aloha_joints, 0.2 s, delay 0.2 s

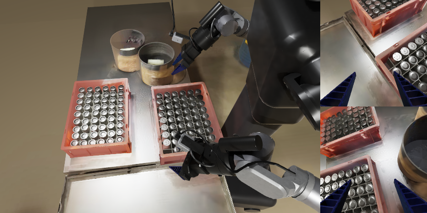R joints 18 -20 5 -149 -20 76 -68, 303 -194 217, 66 20 -72, 1 -97 -26, 86. L joints 34 40 -9 -146 18 48 80, 266 218 192, 68 -23 -70, -34 -94 -2, 76. Camera 296 468 860, 6 -57 -82, -99 -10 0
[0.593, 0.700, -0.158, -2.555, 0.306, 0.844, 1.390, 0.74, 0.309, -0.346, 0.092, -2.598, -0.358, 1.333, -1.187, 0.83]

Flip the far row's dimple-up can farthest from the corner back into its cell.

[0.340, 0.563, -0.344, -2.588, 0.179, 1.197, 1.374, 0.57, 0.044, -0.365, -0.001, -2.528, -0.535, 1.590, -0.977, 0.68]
